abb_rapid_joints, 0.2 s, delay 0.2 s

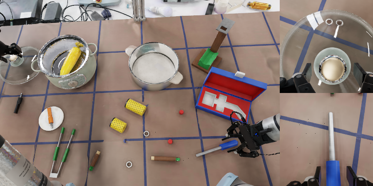R joints 48 -96 146 -114 -73 -151, 275 -340 31, -14 48 -87, 96 27 0, 45. L joints -58 -130 -82 -43 87 10, 732 655 65, 24 9 -97, 36 -93 0, 70. Camera 174 -15 800, 41 3 -91, -2 -100 -5
T_ROB_R: MoveAbsJ [48.3,-96.4,146.0,-113.8,-73.3,-151.2], vmax, fine, tool0;
T_ROB_R: g_MoveTo 44.9;
T_ROB_L: MoveAbsJ [-58.3,-130.2,-81.7,-42.9,87.0,10.5], vmax, fine, tool0;
T_ROB_L: g_MoveTo 70.1;

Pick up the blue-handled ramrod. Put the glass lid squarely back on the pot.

T_ROB_R: MoveAbsJ [48.2,-94.2,147.1,-117.1,-73.3,-151.3], vmax, fine, tool0;
T_ROB_R: g_MoveTo 4.4;
T_ROB_L: MoveAbsJ [-58.2,-130.8,-82.5,-41.1,86.7,10.5], vmax, fine, tool0;
T_ROB_L: g_MoveTo 28.2;
